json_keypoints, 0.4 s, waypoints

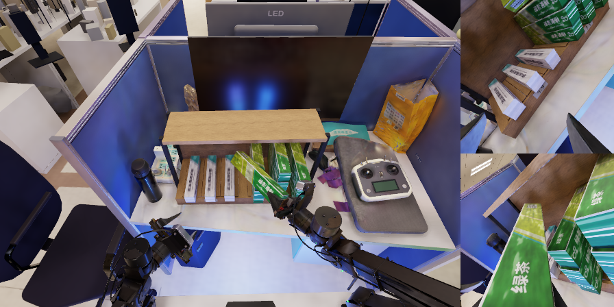R 295 -80 229, 79 61 -7, 45 -65 -61, 33. L 244 197 141, 82 -53 -21, -54 -60 -60, 78. Camera -84 36 849, 66 1 -75, -1 -100 -3
{"right": {"points": [200.0, -152.9, 237.2, 282.9, -62.6, 245.0, 306.7, -97.1, 212.8]}, "left": {"points": [145.4, 260.6, 166.2, 217.4, 167.8, 111.2, 270.4, 226.4, 169.8]}}

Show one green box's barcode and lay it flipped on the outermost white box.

{"right": {"points": [182.5, -189.8, 220.6, 242.0, -84.2, 233.0, 260.7, -99.0, 198.3]}, "left": {"points": [164.2, 241.1, 177.8, 224.9, 141.5, 123.0, 269.1, 169.8, 200.4]}}
